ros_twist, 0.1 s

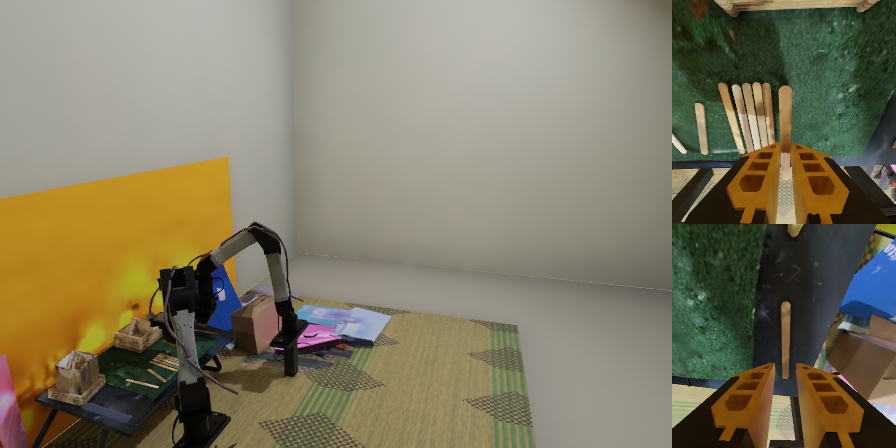R 301 -186 60, 13 -5 -99, 20 -98 8, 20. L 299 -11 66, 12 -6 -99, -1 -100 6, 8. Camera -665 1167 855, 30 -92 -25, -95 -31 0

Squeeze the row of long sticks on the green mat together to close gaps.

right_twist: {linear: {x: 0.001, y: 0.001, z: -0.026}, angular: {x: -0.08, y: 0.04, z: -0.01}}
right_gripper: {position: 0.020}
left_twist: {linear: {x: -0.004, y: -0.001, z: -0.026}, angular: {x: 0.00, y: 0.00, z: 0.00}}
left_gripper: {position: 0.005}
